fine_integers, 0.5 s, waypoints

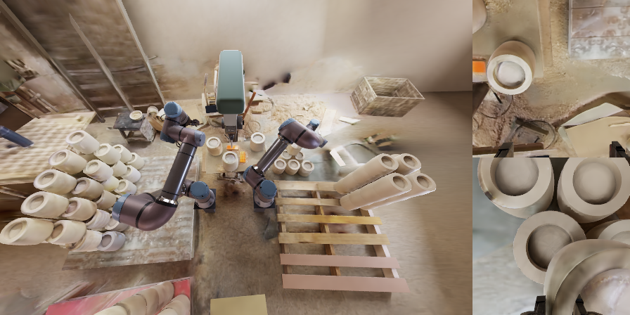R 567 -688 264, 0 0 -100, 0 100 0, 28. L 382 298 750, 48 2 -88, -1 100 2, 88. Camera -340 -8 1534, 51 -1 -86, -1 -100 0
56748,-68794,26365,46,31401,-48,2849,38220,29797,74999,-30,26372,300,8758

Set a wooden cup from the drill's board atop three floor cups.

56727,-68791,27028,49,31428,48,6017,38220,29797,75000,-28,26372,300,8760
